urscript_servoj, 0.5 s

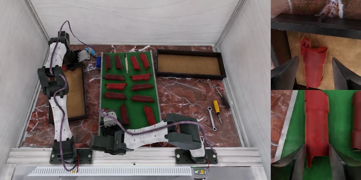R joints 89 113 74 -24 57 58, 134 115 66, 84 23 -50, 27 -96 1, 36. L joints 7 144 134 -68 12 87, 532 375 41, 22 -18 -96, -97 -18 -19, 49. Camera -182 6 952, 51 -1 -86, 0 -100 1
servoj([1.5500, 1.9721, 1.2835, -0.4134, 0.9886, 1.0195]) # right
rq_move(152) # right
servoj([0.1226, 2.5219, 2.3393, -1.1833, 0.2083, 1.5200]) # left
rq_move(113) # left

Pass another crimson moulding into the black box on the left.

servoj([1.2180, 1.6513, 1.0766, -0.0718, 0.6419, 0.4290]) # right
rq_move(209) # right
servoj([-0.0406, 2.3152, 2.3689, -1.3666, 0.0633, 0.8547]) # left
rq_move(42) # left
